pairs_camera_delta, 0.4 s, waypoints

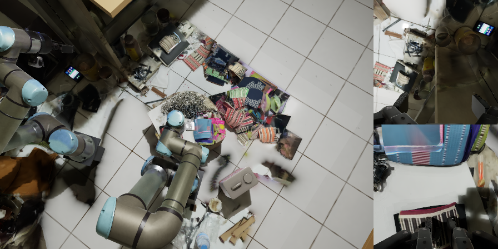R -50 50 1325, 0 24 97, 8 97 -24, 23. L -523 -335 1025, 17 -24 96, -95 -30 9, 88. Camera 1349, 0 -24 -97

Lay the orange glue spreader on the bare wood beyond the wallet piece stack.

R: position x=+0 y=-7 z=-22 rotation rx=+0.3 ry=+0.1 rz=+0.0 grip=-1
